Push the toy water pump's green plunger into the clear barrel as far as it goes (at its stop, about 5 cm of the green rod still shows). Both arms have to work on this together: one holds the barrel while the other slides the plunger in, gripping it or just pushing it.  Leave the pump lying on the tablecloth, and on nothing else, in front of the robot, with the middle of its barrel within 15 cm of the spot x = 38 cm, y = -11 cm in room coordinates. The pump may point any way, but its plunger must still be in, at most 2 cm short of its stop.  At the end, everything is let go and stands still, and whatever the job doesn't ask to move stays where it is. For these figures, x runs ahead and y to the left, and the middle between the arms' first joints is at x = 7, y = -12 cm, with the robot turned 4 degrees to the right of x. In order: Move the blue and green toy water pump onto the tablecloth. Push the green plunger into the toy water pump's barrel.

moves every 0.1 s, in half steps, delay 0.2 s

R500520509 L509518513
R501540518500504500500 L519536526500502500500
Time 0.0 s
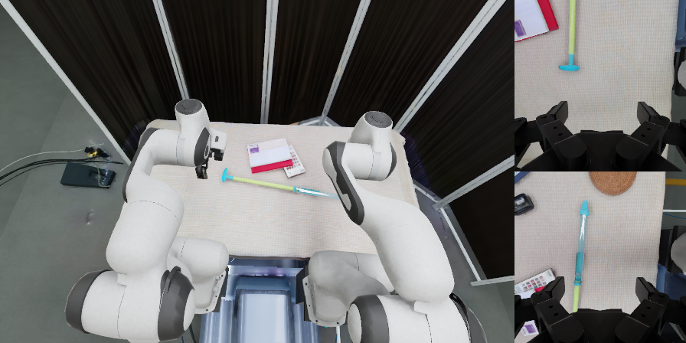C562 R583720364501600498494498400085e574635247 L459722373500600500491500400085e449635256

R501572531500506500488 L531566544500504500488
R502584538503506501488 L536578553500504500488
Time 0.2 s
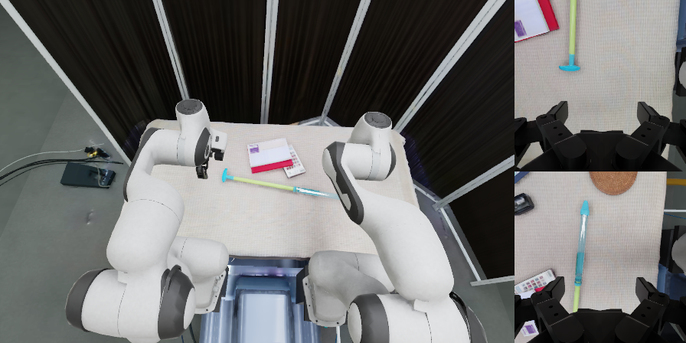C562 R583723364501600498494498400085e574634249 L459723374500600500490500400085e449634258

R502594538503508501483 L537588555500504500483
R501596536501508502491 L537590555500504500492
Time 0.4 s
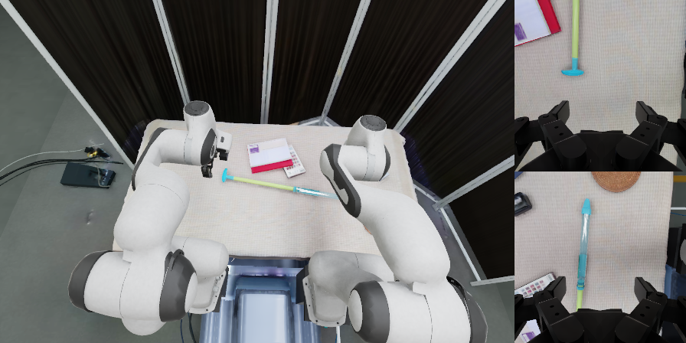C562 R583731368501600498492498400078e575632255 L463731379500600500488500401077e450631266

R500600534501506502490 L536594553502502499491
R500600534503506501500 L534598550502502499500
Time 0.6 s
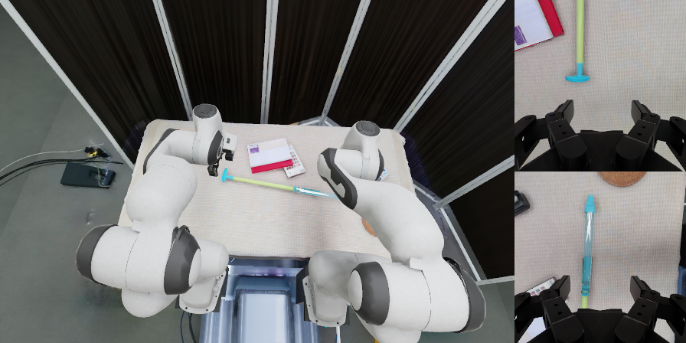C562 R584741371500600499489499401068e575630263 L467741385500600500487500401068e451629277

R501600527 L530602543500504500500
R499600523502504499500 L526602538
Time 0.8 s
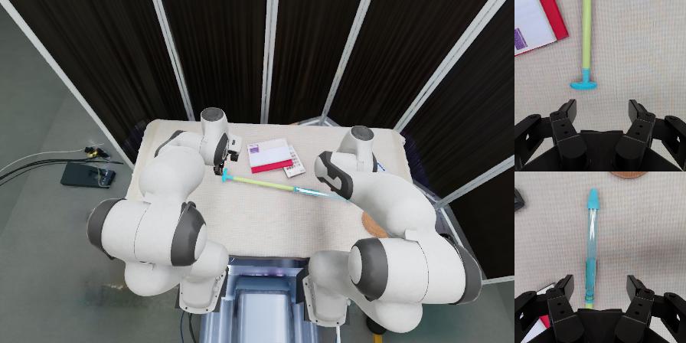C562 R584751375500600499486499401063e576628274 L470751390500600500486500401063e453627290

R501592518 L519592531
R501582513 L513584523
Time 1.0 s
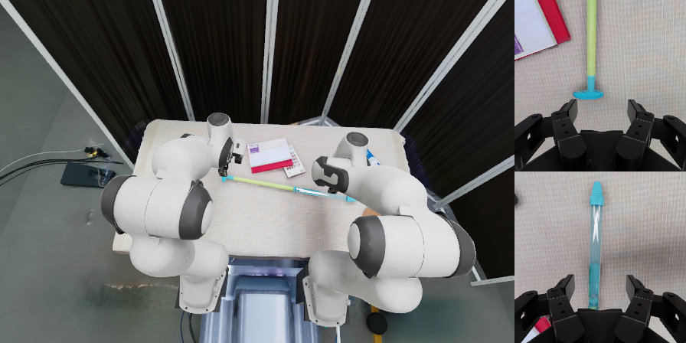C562 R584765378500600500484500401062e577628288 L474765395500600499484499401062e456629305

R502554508 L507558512
R501536506 L504540507
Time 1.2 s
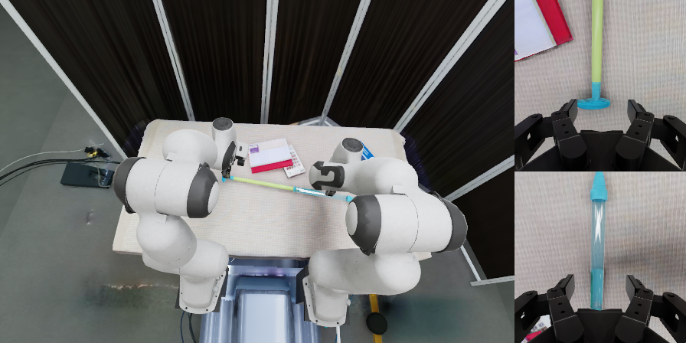C562 R584772378500600500484500401062e578628295 L475772397500600499484499401062e457630313

R502514504 L501514502
R501504502 L501504502
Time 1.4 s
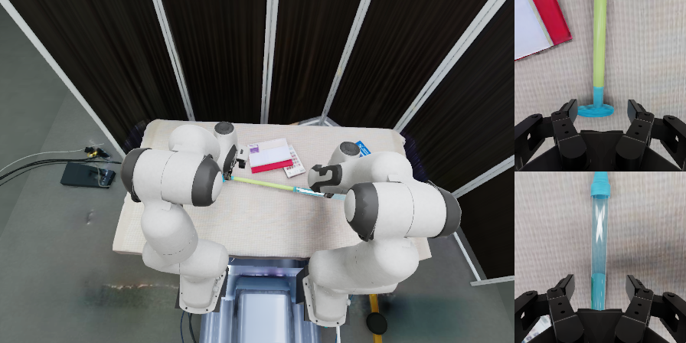C562 R584777379500600500484500401062e578630302 L475778397500600500484500401062e458632319

hold
hold
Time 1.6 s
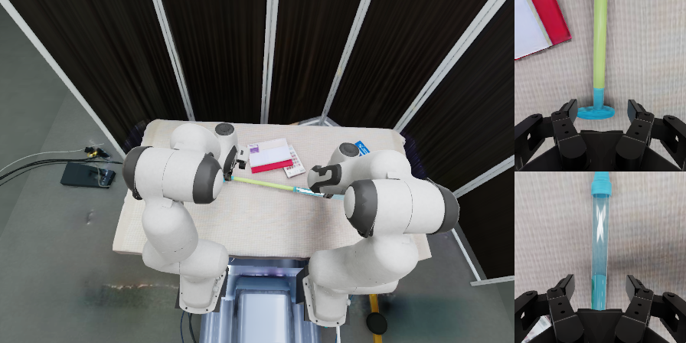C562 R584778379500600500484500401062e578630303 L475779398500600500484500401062e458633320

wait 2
R501522502498502501500 L500522504500504500500
R499542503498504501500 L499544507
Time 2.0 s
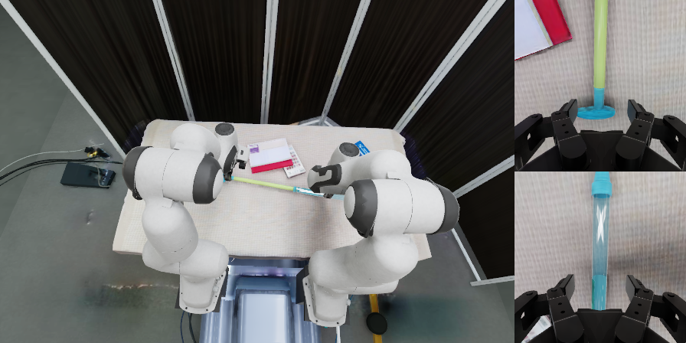C562 R584778379500600500484500401062e579630303 L476779398500600500484500401062e458633320

R498560505 L500562509
R498562505 L499562507
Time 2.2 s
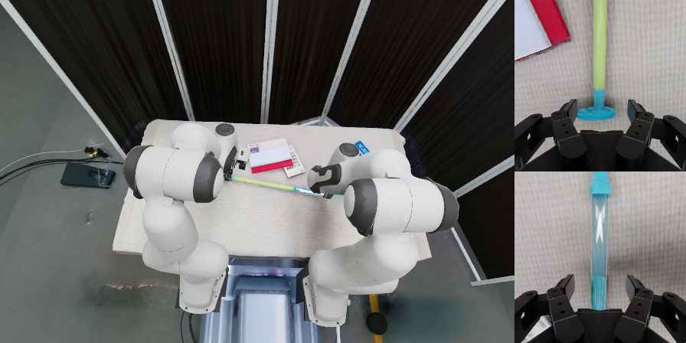C562 R584780379500600500483500401062e579631306 L476781398500600500483500401062e458634322

R499546503 L500544504
R499534503 L499532503
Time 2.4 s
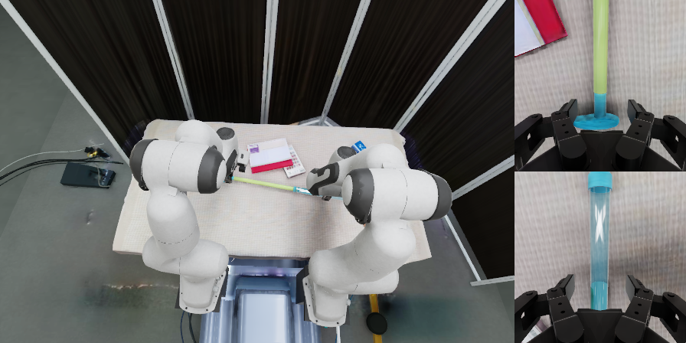C562 R584788379500600499482499402062e580634314 L476790399500600499482500402062e459638330

R501518502502500499460 L499516503500502500460
R501510502500500500460 L501510502500502500460
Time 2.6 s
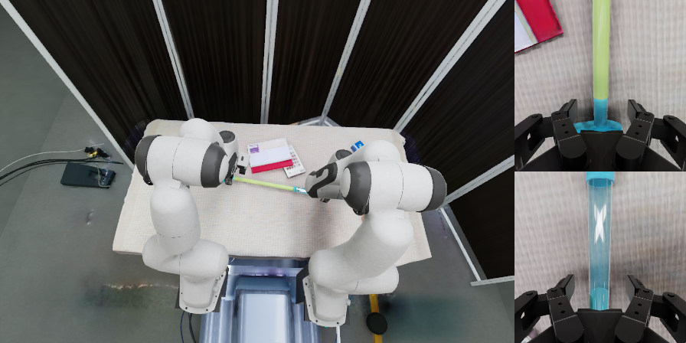C562 R584792380500600499482499402062e580636318 L475793399500600500482500402062e460640333

R500506500500500500460 L501504502500500500460
R501502502500500500460 L500502500502500499460
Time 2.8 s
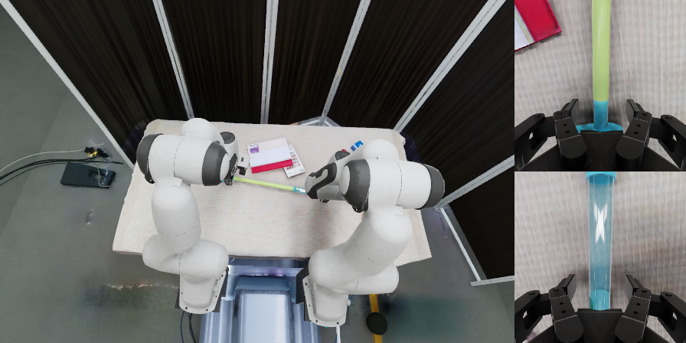C562 R584793380500600500482500402055e580636319 L475794399500600499482499402054e460640334

R501502502500500500460 L500500500500500500460
R501502502500500500467 L499502498500500500470
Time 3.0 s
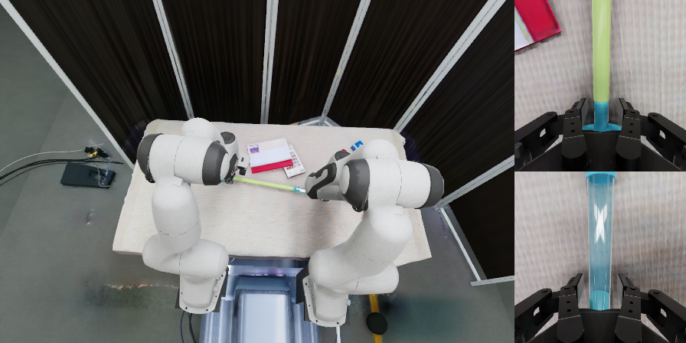C562 R584793380500600500482500402037e580636319 L476794399500600500482500402035e460640334

R500502500500502500475 L498500501500500500480
R500502500500502500475 L498500501500500500481
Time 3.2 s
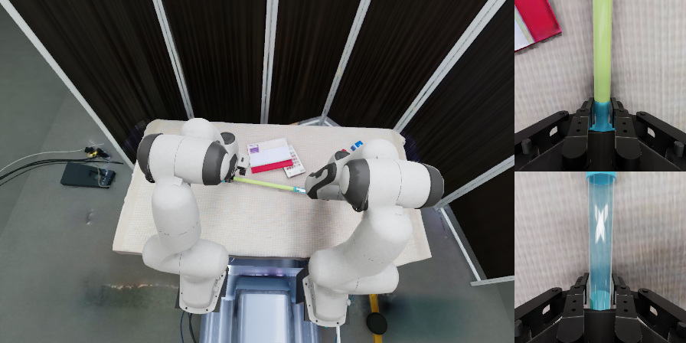C562 R584793380500600500482500402025e580636319 L476794399500600500482500402019e460640334

R500502500500502500475 L500500500500500500481
R499498485 L515496482500500500481
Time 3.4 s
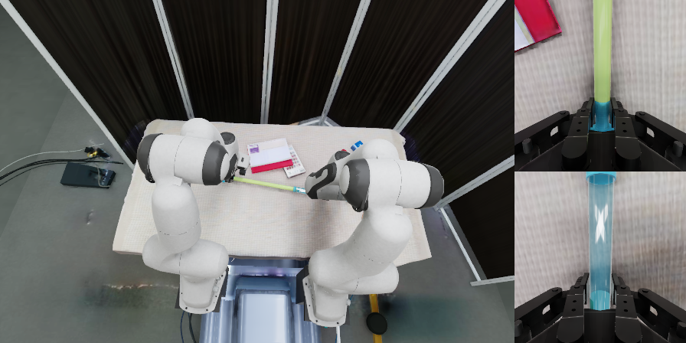C562 R584793380500600500482500402025e580636319 L476794399500600500482500402019e460640334

R495494471 L533492464
R493490463 L562488447
R491488466 L579488448
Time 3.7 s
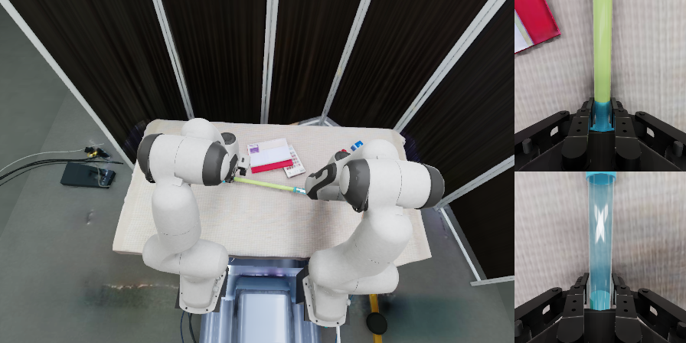C562 R584793377500600499482499402025e580636318 L478794396500600500482500402019e461639333

R493494483 L594492464
R497498495 L600498475
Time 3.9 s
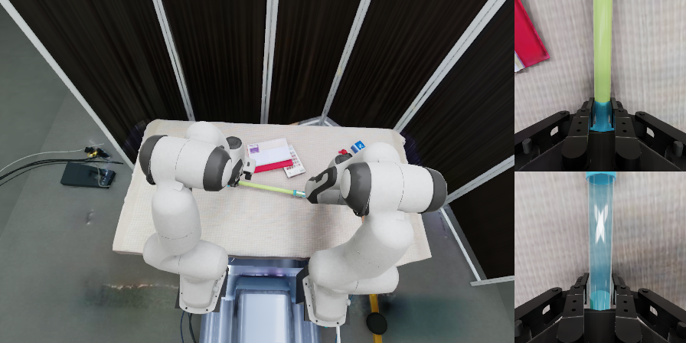C562 R583792373500600499482499402025e579634315 L487793390500600500482500402019e464638330

R498500505 L603500484
L602500483
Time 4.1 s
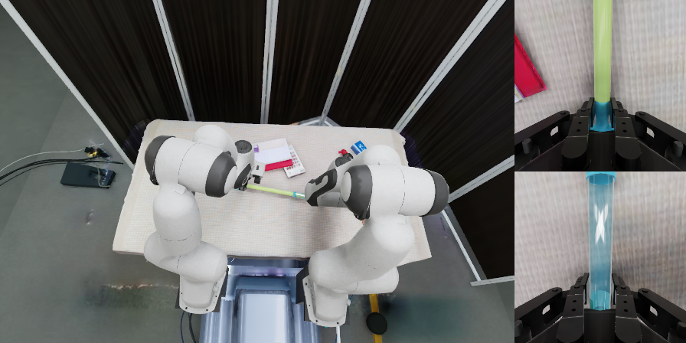C562 R583791372500600500482500402025e579634314 L495792388500600500482500402019e466638329

L600500482
L601500481
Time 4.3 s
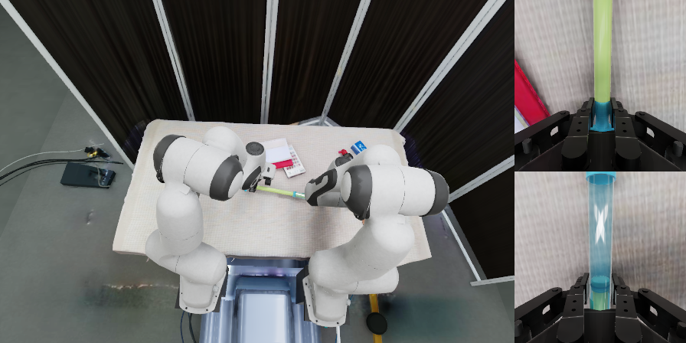C562 R583791372500600500482500402025e579634314 L506792386501600500481500402019e470639328

L592500484
L581502485
